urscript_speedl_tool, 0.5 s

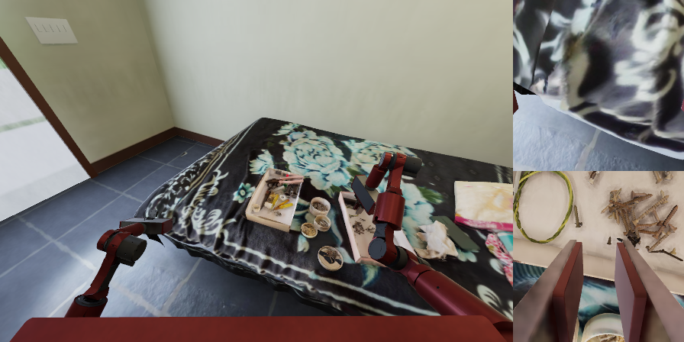R 469 632 531, 4 100 5, 3 5 -100, 17. L -421 649 486, -1 67 74, 100 3 -1, 92. Base. Camera 720, 0 61 79, 100 0 0

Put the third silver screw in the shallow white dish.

speedl(in_tool([0.195, 0.110, 0.022, -0.17, 0.03, 0.74]), a=5) # right
rq_move(208) # right
speedl(in_tool([0.000, 0.000, 0.000, 0.00, 0.00, 0.00]), a=5) # left
rq_move(1) # left
set_base([0.000, 0.000, 0.000])
